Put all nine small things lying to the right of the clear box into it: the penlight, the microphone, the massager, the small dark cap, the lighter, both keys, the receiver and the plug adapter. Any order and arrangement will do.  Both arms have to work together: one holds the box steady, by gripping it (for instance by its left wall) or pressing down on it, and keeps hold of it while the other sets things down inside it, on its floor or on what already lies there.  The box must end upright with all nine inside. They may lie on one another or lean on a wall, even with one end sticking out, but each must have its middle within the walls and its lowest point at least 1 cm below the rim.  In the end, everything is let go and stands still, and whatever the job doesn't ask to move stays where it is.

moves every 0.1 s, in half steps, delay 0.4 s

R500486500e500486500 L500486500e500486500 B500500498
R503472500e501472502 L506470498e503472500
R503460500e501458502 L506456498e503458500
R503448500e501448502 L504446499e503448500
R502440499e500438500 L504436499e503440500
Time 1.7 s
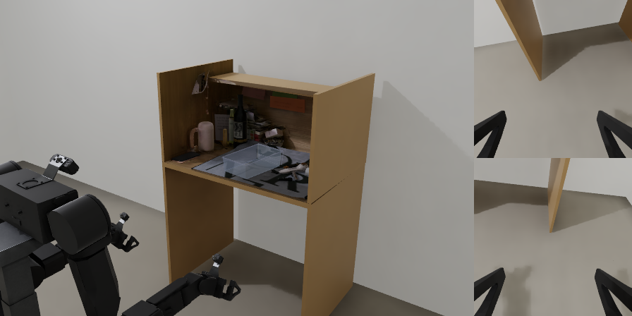C521 R493751591560553560576485437099e423729497 L386753679545553572577517439099e309729590

R502432499e500432500 L504430499e503432500
R503424500e501424502 L504422499e503424500
R504418502e501416502 L506412501e503416500
R506418501e501408502 L507408502e503408500
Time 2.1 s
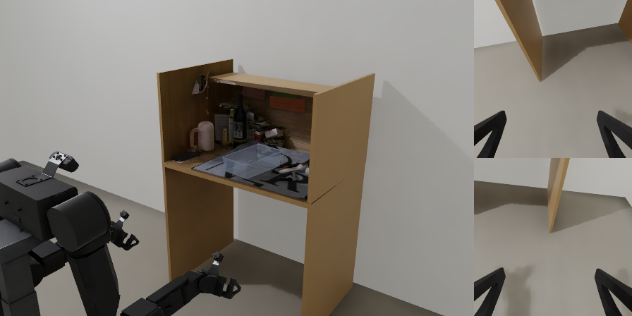C521 R493749591560553560576485437099e423727497 L386750679545553572577517439099e309727590

R504418502e498400501 L505410503e504400499
R504418502e495392504 L504410502e505394496
R504416502e494386505 L506410501e506386495
R504416502e492378506 L507410502e508378494
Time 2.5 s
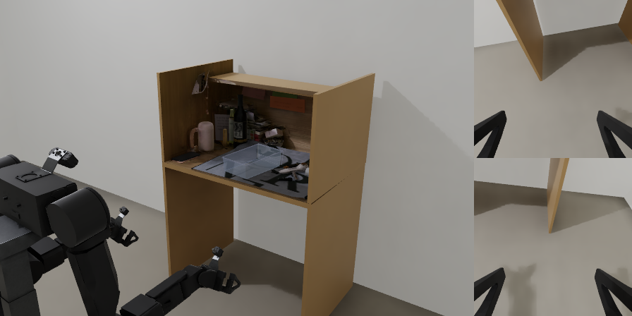C521 R493743591560554559576485437099e423723496 L386745678544554571578516439099e308723590

R505414503e492370506 L508410501e511372491
R505428503e489378509 L508422504e512378490
R505442506e486384508 L508432504e513384487
R507438505e485376510 L508430504e513376487
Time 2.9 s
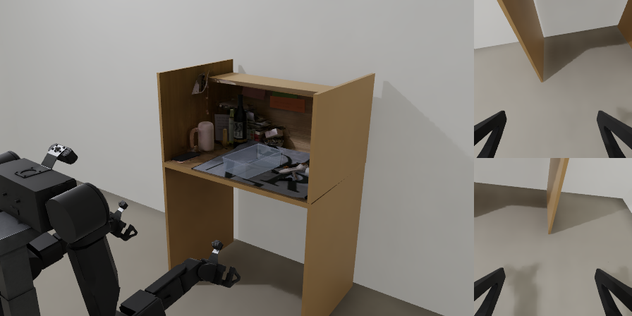C521 R493736590560554559576485436099e424720496 L385738678544555571578516439099e308720591

R505444503e485382510 L505438503e513382487
R504434505e485374510 L508430504e513374487
R505440503e485380510 L507436502e513380487
R505432506e485372510 L508426504e513372487
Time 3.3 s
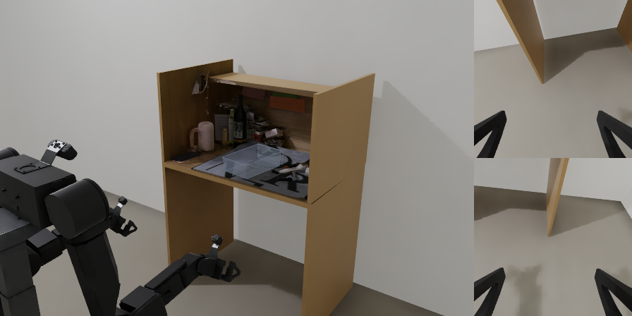C521 R493732590560553559576485437099e424717495 L386734678544554571578517439099e307717591

R505440503e485378510 L507434502e513378487
R505446506e485384510 L508438504e513384487
R505438503e485376510 L508430504e513376487
R505444503e485382510 L507436502e514382489
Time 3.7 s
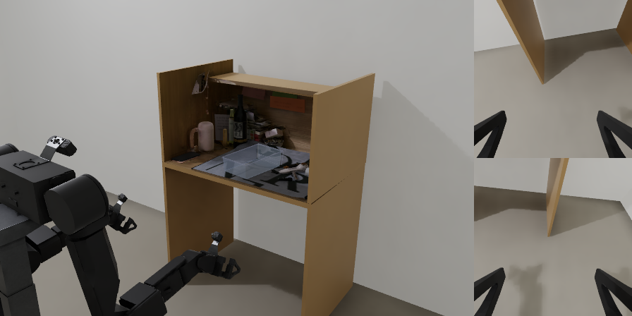C521 R493729590560554559576485437099e424714495 L386731678544554571578517439099e307714591

R505436503e485374510 L505430503e513374487
R505442503e485380510 L507436502e513380487
R505432503e485372510 L507426505e513372487
R505440503e485378510 L507434502e513378487
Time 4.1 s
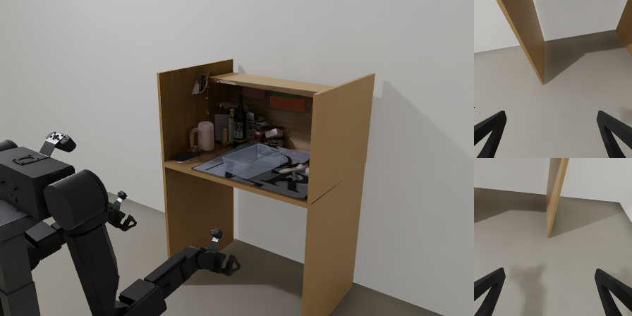C521 R493726590560553559576485437099e425711495 L386728678544554571578516439099e307711591

R507446505e485384510 L508438504e513384487
R505438503e485376510 L508430504e513376487
R505444503e485382510 L507438502e513382487
R505436503e485374510 L507430505e513374487
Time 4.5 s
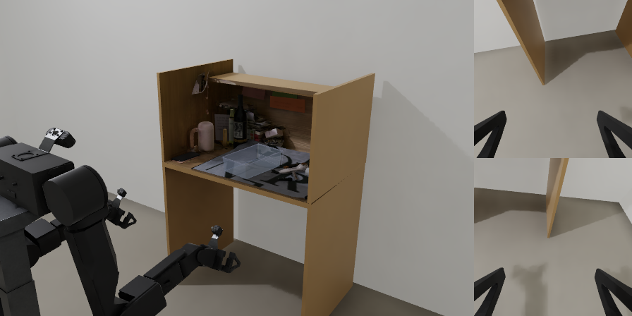C521 R493723590560554559576485437099e425708495 L385725678544555571578516439099e307708591

R505442503e485380510 L507436502e513380487
R505434503e485372510 L507428505e513372487
R505440503e485378510 L505434503e513378487
R505446503e485384510 L508438504e513384487
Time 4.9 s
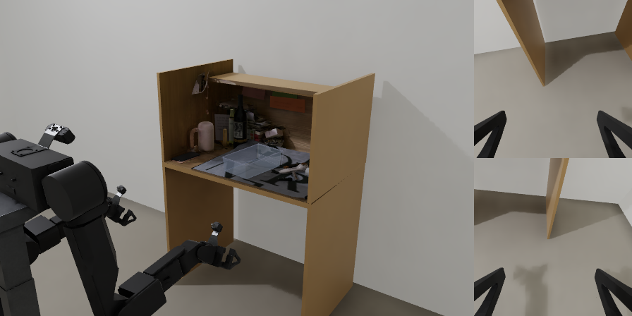C521 R493720590560553559576485437099e425705495 L386722678544554571578516439099e307705591

R505438503e485376510 L507430505e513376487
R505444503e485382510 L505436503e514382489
R505436503e485374510 L507428505e513374487
R505442503e485380510 L505436503e513380487
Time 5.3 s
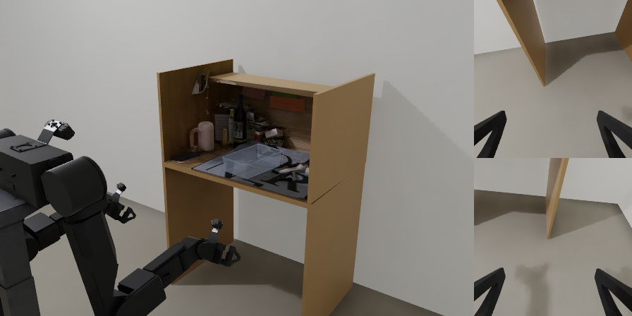C521 R493717590560553559576485437099e425702495 L386719678544554571578516439099e307702591

R505432503e485372510 L507426505e513372487
R505440503e485378510 L505434503e513378487
R507446505e485384510 L508438504e513384487
R505440503e485376510 L508430504e514376489
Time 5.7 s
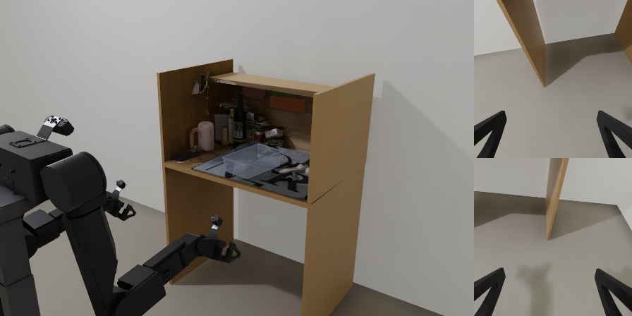C521 R493714590560554559576485437099e425699495 L386716678544554571578516439099e307699591

R505444503e485382510 L505438503e513382487
R505436503e485374510 L508430504e513374487
R505442503e485380510 L505436503e514380489
R505434503e485372510 L508428504e513372487
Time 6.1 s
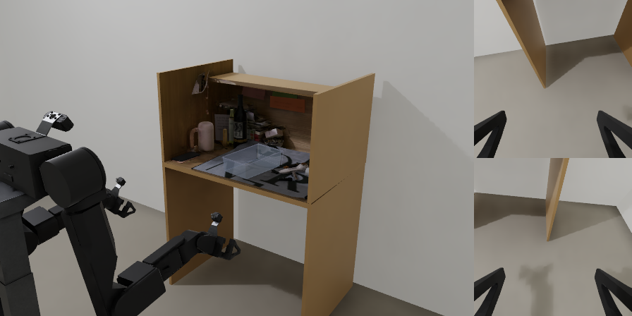C521 R493710590560553559576485437099e425696495 L386713678544554571578516439099e307696591

R505440503e485378510 L505434503e513378487
R505446503e485384510 L508438504e513384487
R505440503e485376510 L507430505e513376487
R504444502e485382510 L505438503e513382487
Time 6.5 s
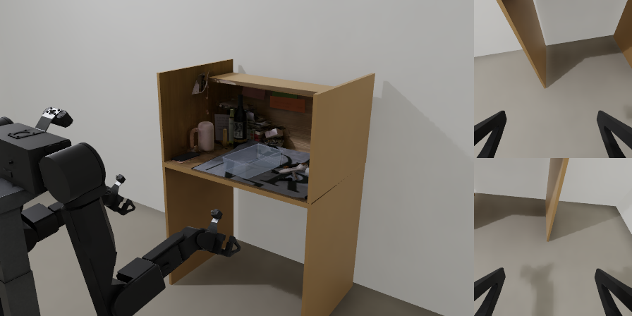C521 R493708590560554559576485437099e425693495 L386710678544554571578516439099e307693591

R504436505e485374510 L505430503e513374487
R505442503e485380510 L505436503e513380487
R505434503e485372510 L507428505e513372487
R505440503e485378510 L505434503e513378487
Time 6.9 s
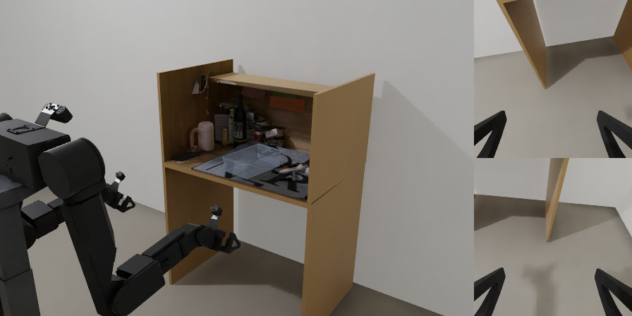C521 R493705590560553559576485437099e425690495 L386707678544554571578516439099e307690591

R505446503e485384510 L507440505e513384487
R505440503e485376510 L507432505e513376487
R505444503e485382510 L505438503e513382487
R505436503e485374510 L505428503e513374487
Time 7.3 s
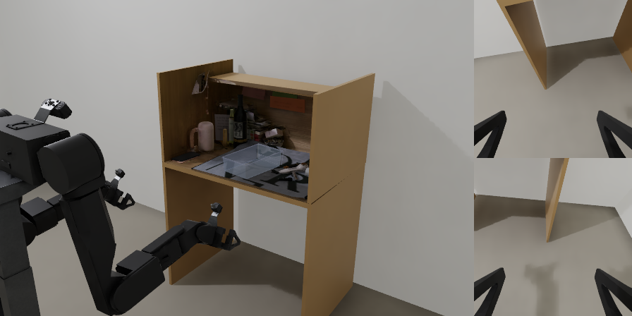C521 R493702590560554559576485437099e425687495 L386704678544555571578516439099e307687591

R505442503e485380510 L505436503e513380487
R505434503e485372510 L507426505e513372487
R505440503e485378510 L505434503e513378487
R505446503e485384510 L507438505e513384487
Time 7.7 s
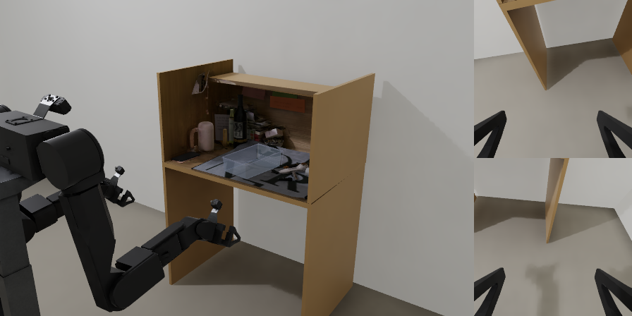C521 R493699590560553559576485437099e425684495 L386701678544554571578516439099e307684591

R505440503e485376510 L507432505e513376487
R505444503e485382510 L505438503e513382487
R505434503e485374510 L505428503e513374487
R505440503e485380510 L505436503e513380487
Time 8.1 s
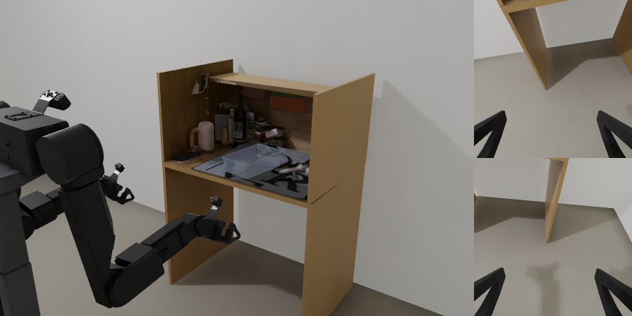C521 R493695590560553559576485437099e425681495 L386697678545554571578516439099e307681591

R505434503e485372510 L507426505e513372487
R505440503e485378510 L505434503e513378487
R505446503e485384510 L507438505e513384487
R505440503e485376510 L507430505e513376487
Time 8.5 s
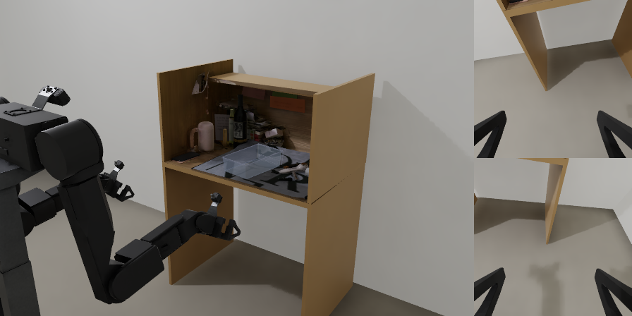C521 R493693590560554559576485437099e425678495 L386695678544554571578516439099e307678591

R505444503e485382510 L505438503e513382487
R505436503e485374510 L507430505e513374487
R505442503e485380510 L505436503e513380487
R505434503e485372510 L508428504e513372487
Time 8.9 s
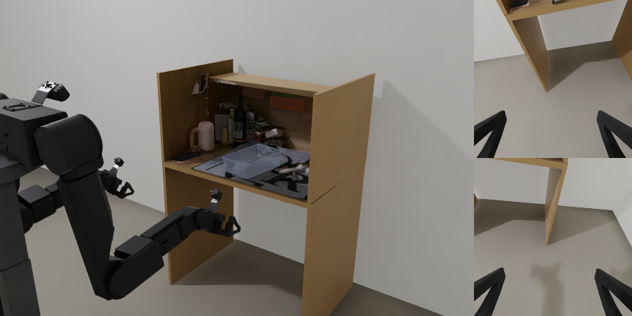C521 R493689590560553559576485437099e425675495 L386691678544554571578516439099e307675591

R505440503e485378510 L505434503e513378487
R505446503e485384510 L508438504e513384487
R505440503e485376510 L507432505e513376487
R505444503e485382510 L505438503e513382487
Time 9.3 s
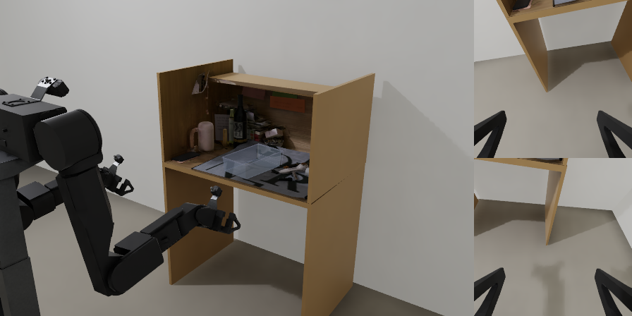C521 R493687590560554559576485437099e425672495 L386689678544554571578516439099e307672591

R505436503e485374510 L505428503e513374487
R505440503e485380510 L505436503e513380487
R505434503e485372510 L507428505e513372487
R505440503e485378510 L505434503e513378487
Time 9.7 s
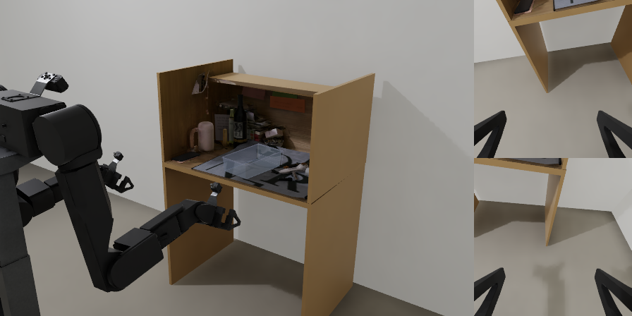C521 R493684590560553559576485437099e425669495 L386686678545554571578516439099e307669591

R505446503e485384510 L507438505e513384487
R505440503e485376510 L507432505e513376487
R505444503e485382510 L505438503e513382487
R505436503e485374510 L507428505e513374487
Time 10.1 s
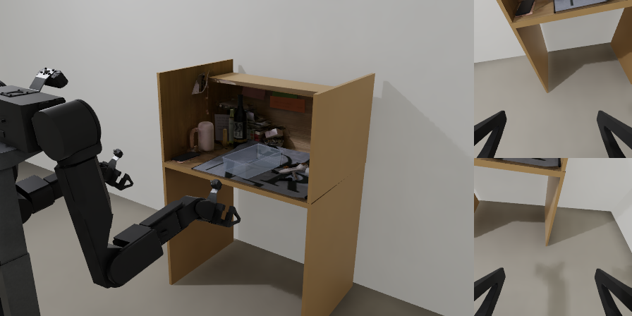C521 R493681590560554559576485437099e425666495 L386683678544554571578516439099e307666591

R505442503e485380510 L505436503e513380487
R505434503e485372510 L507428505e513372487
R505440503e485378510 L505434503e513378487
R505446503e485384510 L507440505e513384487
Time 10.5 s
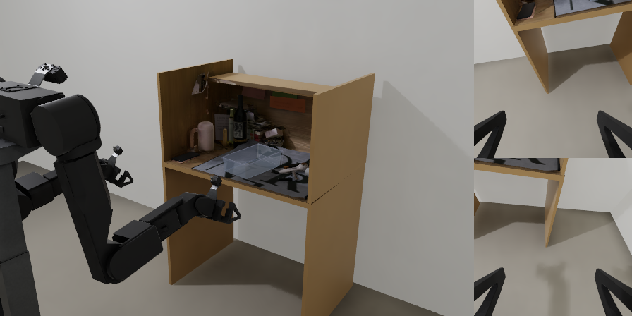C521 R493677590560553559576485437099e425663495 L386680678544554571578516439099e307663591

R505452503e485388510 L507444505e513388487
R505456503e485394510 L505450503e513394487
R504462502e485400510 L504456502e513400487
R502464503e485406510 L506460501e513406487
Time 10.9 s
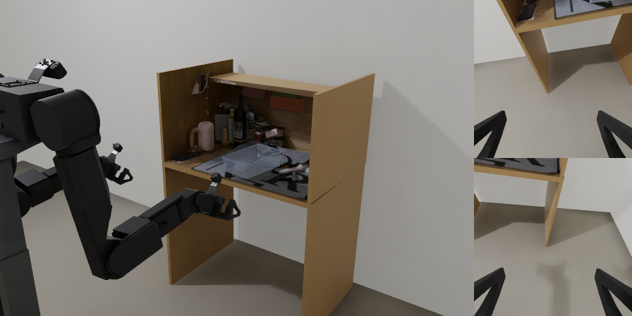C521 R493675590560553559576485437099e425660495 L386677678544554571578516439099e307660591

R502462503e486412508 L504462502e512412490
R500462503e486418508 L503464500e512418490
R498464504e486424508 L503464500e512424490
R498466504e488430507 L504464499e512430490
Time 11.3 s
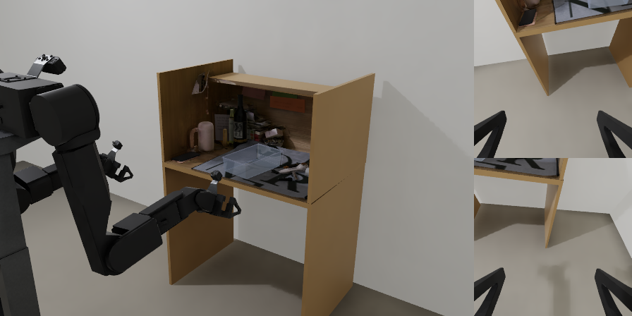C521 R493674590560553560576485437099e424657495 L386675678545553572577517439099e307657591

R500466500e489434506 L506466498e511434491
R502464499e493440503 L504466499e508440494
R500466500e494446502 L500464500e505446496
R498468501e496450501 L500464500e503450498
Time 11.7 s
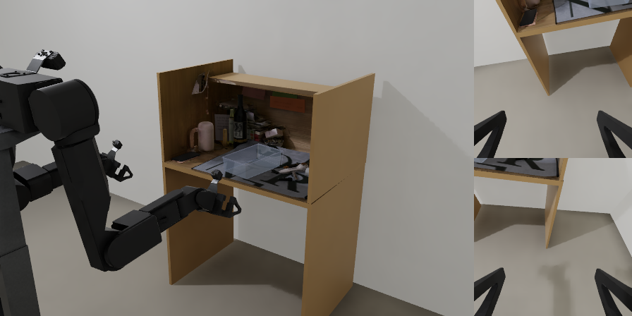C521 R493673591560553560576486436099e424654496 L386674679545553572577517439099e308654591

R499468498e496456501 L500466500e503456498
R500468500e497462500 L502470499e502462499
R500472500e497468500 L502472499e502468499
R500478500e497474500 L502478499e502474499
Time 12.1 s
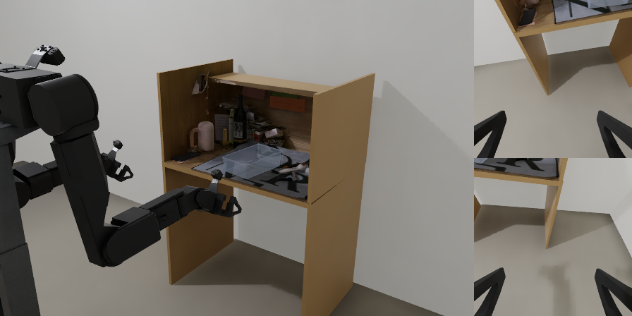C521 R494673591560553560576486436099e423652496 L386674679545553571577517439099e308651590

R500484500e497480500 L502484499e502480499
R500488500 L502490499
R500494500 L503492500
L503496500
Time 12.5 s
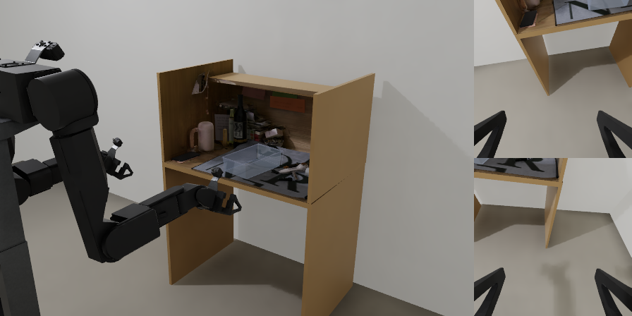C521 R494670591560553559576486436099e423649497 L386671679545554571577517439099e308648590

L503496500
L503496500
L503496500
L503496500
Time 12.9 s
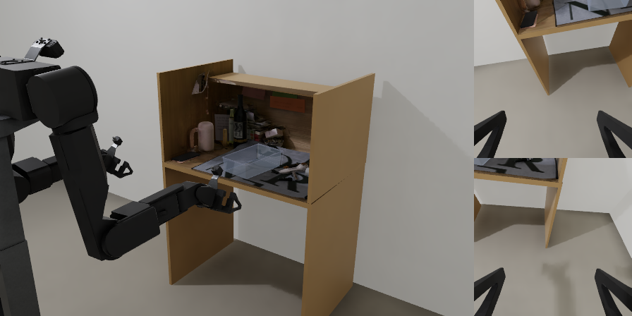C521 R493669591560554559576486436099e423647497 L386671679545554571577517439099e308647590

hold
R490500498497498502460 L505498478497500500460
R482502494494496505460 L507498458496502501460
R471498490493492508462 L517496422493504501460
R463500486492490509482 L517502394490504503467
R454504478489488512500 L527502373487504503483
R447504476486486514500 L529494369487504500495
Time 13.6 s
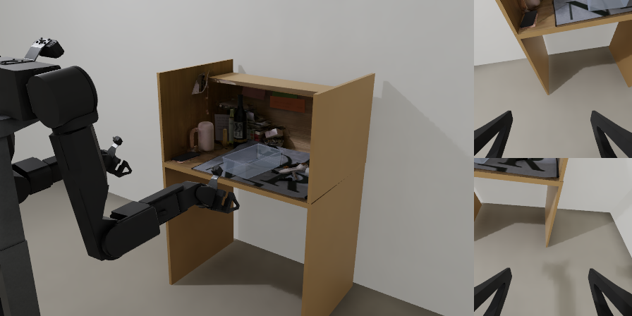C521 R493670591559555559576485437074e423647496 L387670678545554571578516439075e309648588

R449500474486486514500 L530490371489506499500
R449500474486484514500 L524492370488506502500
R446500474486484514500 L524494370486504501500
R446502471484484513500 L526494369484504500500e492494439
